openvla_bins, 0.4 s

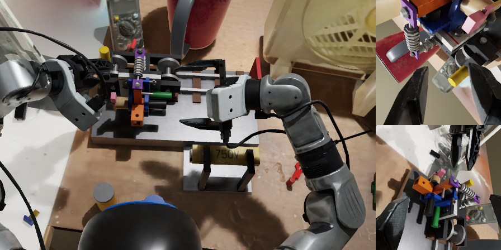R -8 -49 618, -94 -1 33, -7 -97 -24, 81. L -154 -94 668, 51 -19 84, -72 44 54, 37. Camera 716, 9 -46 -88

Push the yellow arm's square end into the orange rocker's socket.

128 128 128 128 128 128 254 91 169 124 118 128 60 117
